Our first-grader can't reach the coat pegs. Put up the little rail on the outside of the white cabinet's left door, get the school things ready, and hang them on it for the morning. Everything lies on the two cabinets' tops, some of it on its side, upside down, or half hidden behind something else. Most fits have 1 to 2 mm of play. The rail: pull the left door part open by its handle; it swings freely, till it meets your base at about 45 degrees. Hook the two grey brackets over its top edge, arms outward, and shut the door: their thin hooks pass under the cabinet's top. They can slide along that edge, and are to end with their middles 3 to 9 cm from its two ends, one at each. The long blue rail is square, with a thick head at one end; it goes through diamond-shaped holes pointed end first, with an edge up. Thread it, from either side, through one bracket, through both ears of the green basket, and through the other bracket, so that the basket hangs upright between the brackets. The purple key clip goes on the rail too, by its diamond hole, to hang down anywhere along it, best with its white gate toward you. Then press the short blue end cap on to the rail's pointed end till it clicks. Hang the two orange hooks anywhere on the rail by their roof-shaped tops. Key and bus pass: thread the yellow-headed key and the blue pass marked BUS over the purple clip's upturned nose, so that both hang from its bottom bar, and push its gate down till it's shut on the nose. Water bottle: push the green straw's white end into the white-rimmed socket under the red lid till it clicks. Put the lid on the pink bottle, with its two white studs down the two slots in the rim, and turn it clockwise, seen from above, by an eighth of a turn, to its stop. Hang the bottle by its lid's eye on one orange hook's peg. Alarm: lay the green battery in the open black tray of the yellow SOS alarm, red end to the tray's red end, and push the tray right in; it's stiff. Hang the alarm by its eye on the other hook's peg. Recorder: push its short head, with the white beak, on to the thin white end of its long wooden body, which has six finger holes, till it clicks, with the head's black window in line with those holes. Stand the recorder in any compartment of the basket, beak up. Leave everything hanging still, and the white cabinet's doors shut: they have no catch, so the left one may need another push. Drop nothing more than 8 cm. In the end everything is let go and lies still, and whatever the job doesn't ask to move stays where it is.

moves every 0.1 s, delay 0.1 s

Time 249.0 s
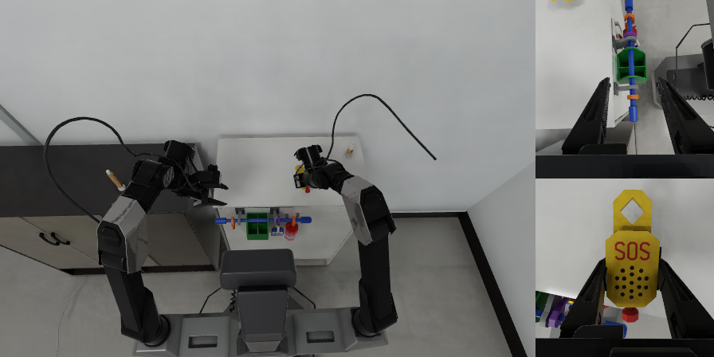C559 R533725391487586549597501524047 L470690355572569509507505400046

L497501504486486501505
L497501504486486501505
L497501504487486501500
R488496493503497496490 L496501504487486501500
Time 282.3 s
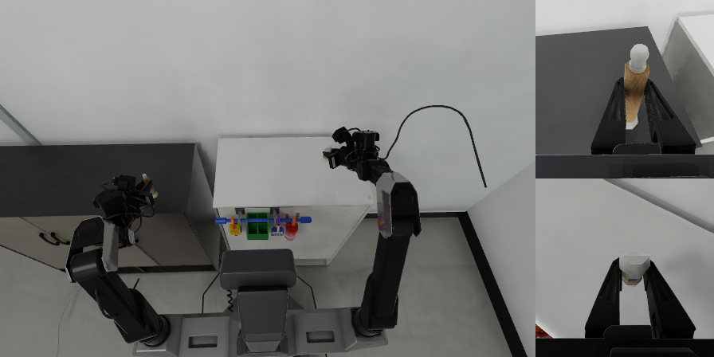C559 R548708408450557565582506557023 L405711379515535592599499484018

R465489481500496501490 L537500489499506501490
R466489481500496500490 L538501488499507500490
R466488481500496501490 L538501488499507500490
R465488481500495501490 L538501489500507501490
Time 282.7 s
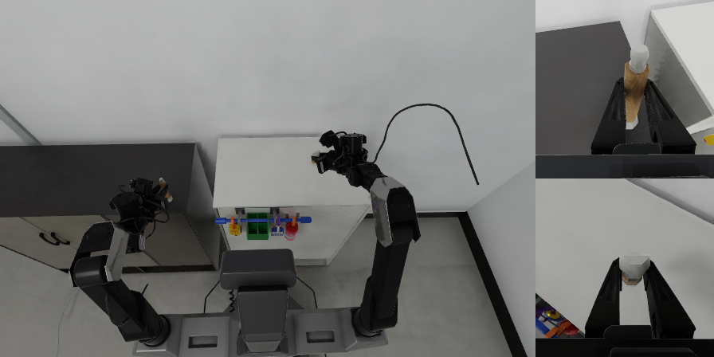C559 R538704402448557563580507560023 L417712375522537590597499477018

R466489481501495501490 L538500489500508501490
R466489481501495501490 L537501488500508501490
R466489481501495501490 L537501488500508500490
R465488481501495501490 L538502488500508500490
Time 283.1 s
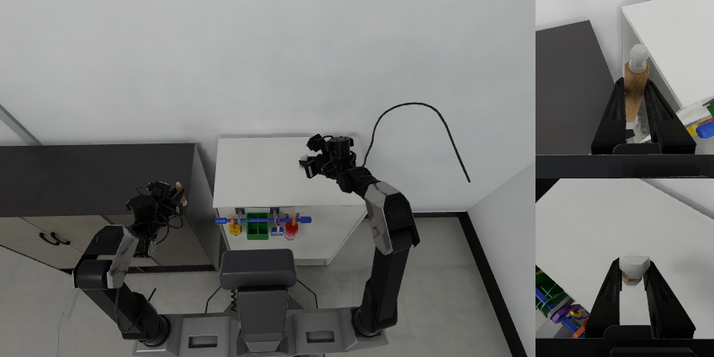C559 R525700394443556560576508564023 L433713372531537587594501466018

R465489481501495501490 L538502488500508501490
R465490481501495501490 L537502488500509501490
R466490480501495502490 L537502488500509501490
R466490480501495502490 L537501489501508500490
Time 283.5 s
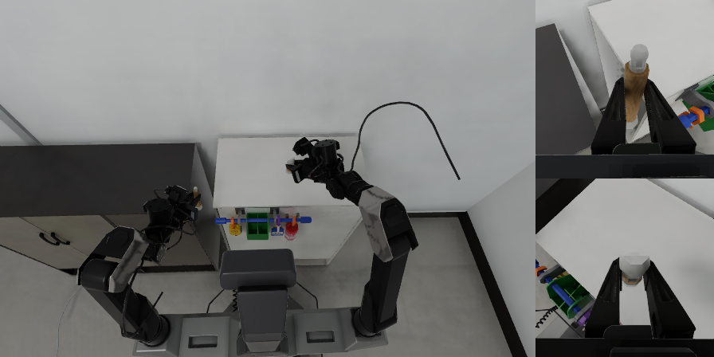C559 R515697388440555558573508568023 L445713368539538584590502457018

R466489481501495502490 L538501489501508500490
R466488481501495502490 L538503489500508501490
R466489481502495502490 L537502489500508501490
R465489481502495502490 L538501489501508500490
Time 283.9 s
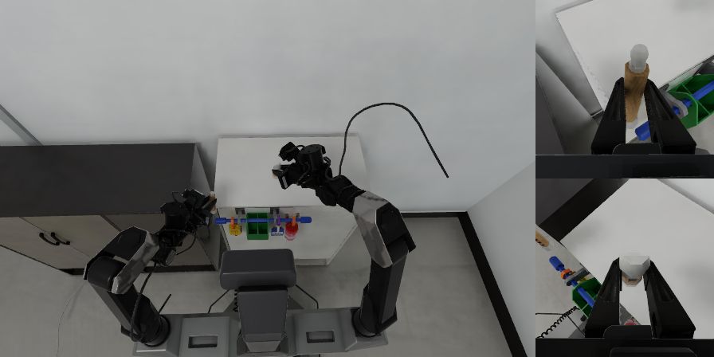C559 R502693380435553555569509572023 L461714364548538579585503447018

R465491481501495502490 L538502489501508500490
R465490481501495503490 L533494491501506500490
R465491481501495503490 L528484493502505499490
R465492481501495502490 L517485496502503499490
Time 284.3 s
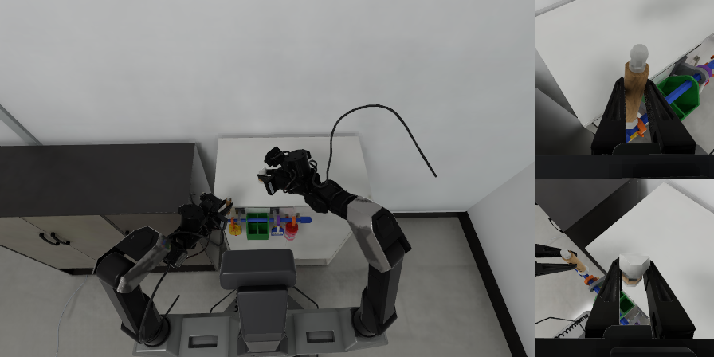C559 R492690373431550552565510575023 L472713362553538576581504441018

R466492482501495502490 L507491499
R477496488500497502490 L501498500
R481497489500498502490
R481497490500498501490 L501498500
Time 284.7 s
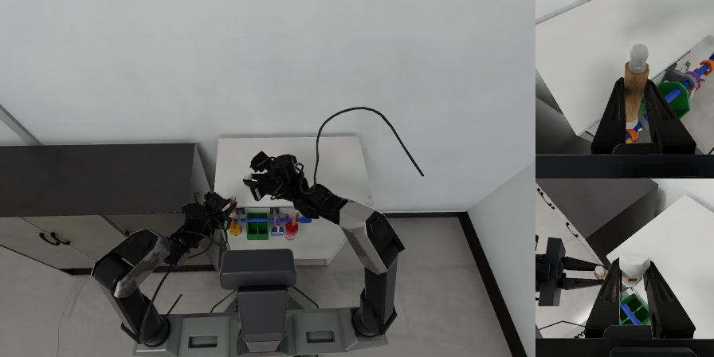C559 R482687368428547550562512578023 L473711362554537576580504441018

R480496489501497501490 L501498500
R484497491
R487503493500498501490
R489505494
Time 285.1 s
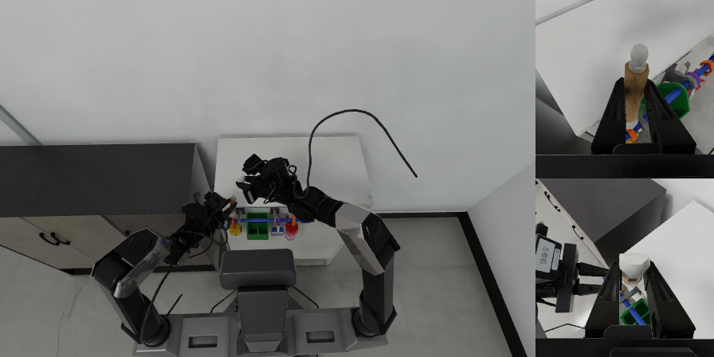C559 R478685365426545549560512579023 L473711362554536576580505441018

R491507495
R492508495
R491507496
R491507495500499501490
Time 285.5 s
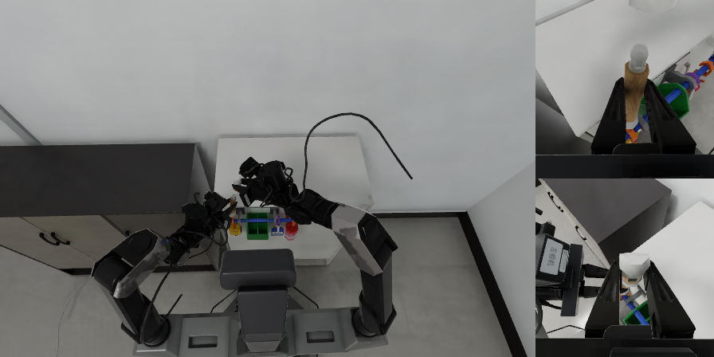C559 R475687364425545549559512580023 L473711362554536576580504441018

R492506495
R495505497
R497503498
R498502499
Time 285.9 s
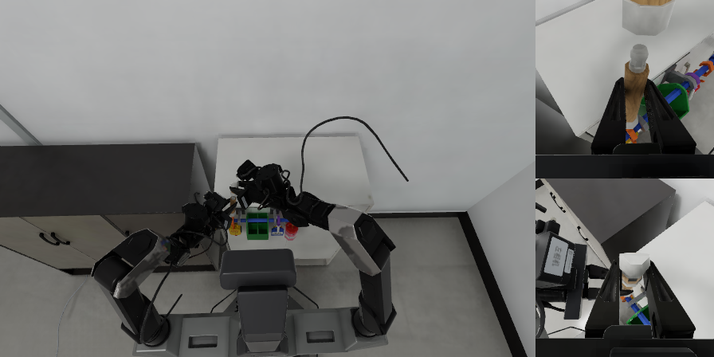C559 R474688363425544548559512580023 L474711362554536576580504441018

R498502499
R498502499
R498502499
R499501499
hold
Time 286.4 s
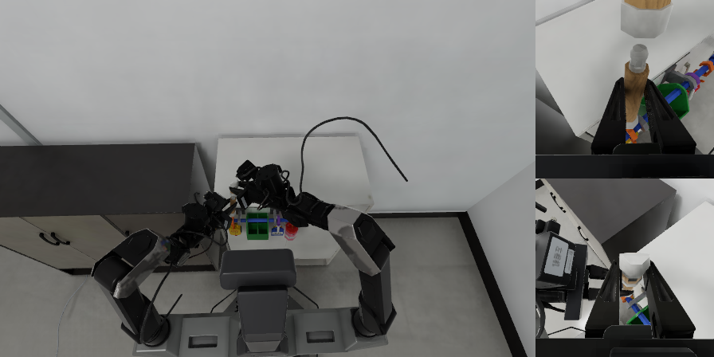C559 R474688362425544548558512580023 L474711362554536576580504441018

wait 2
R499503500
R499506500
R499509499 L500500499
R499509499
R499505500
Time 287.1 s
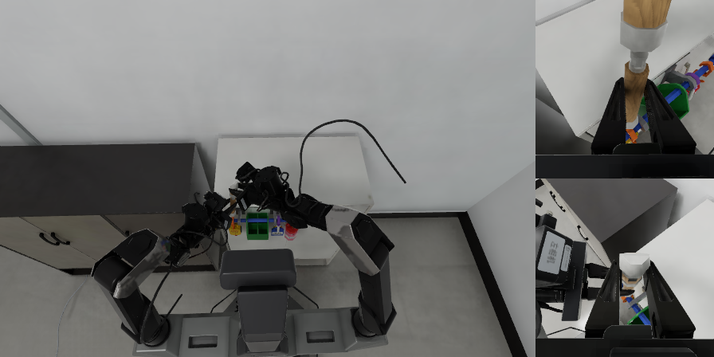C559 R473691362425545548558512580022 L474711362554536576580504441018

hold
hold
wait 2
R500501500
R500503500
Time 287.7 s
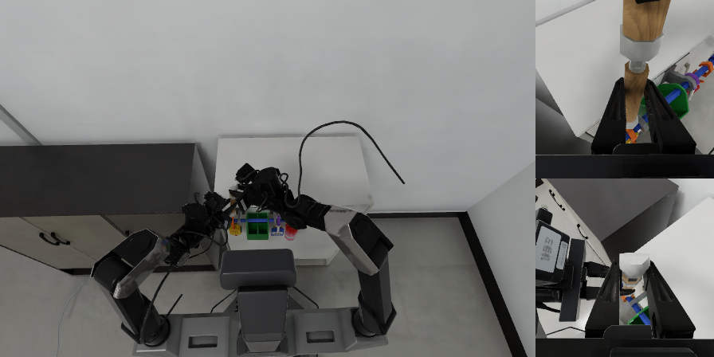C559 R473691362425544548558512580022 L474711362554536576580504441018

R500506499
R499508499
R499510499
R499511499
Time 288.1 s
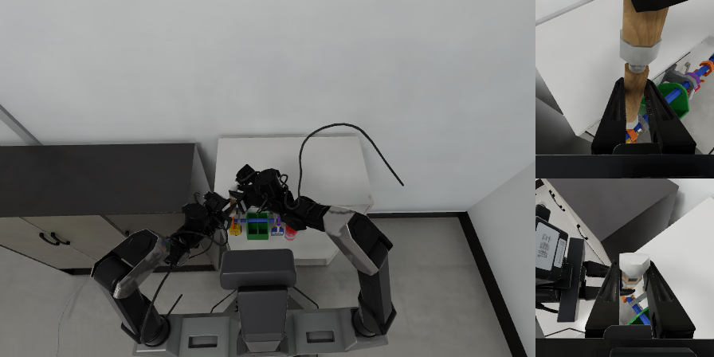C559 R473693362424543549558512580023 L473711361553537576581505441018

R499511499
R499512500
R499514500 L501498501
R499515499 L501498501
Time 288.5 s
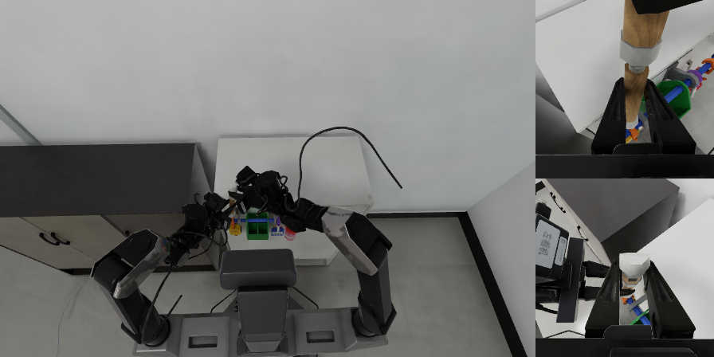C559 R472693362423542549558512580022 L473712362553538576581505442018

R500514499498500498490 L502497500
R500513499498500498490 L502496500
R500512499498499498490 L502496500
R500508500
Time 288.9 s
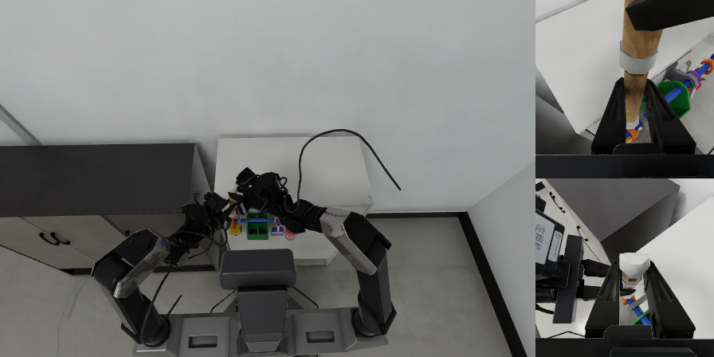C559 R472695362424542549558512580022 L473712361554537576581504441017

R500506500
R500507500
R500506500
R500505500
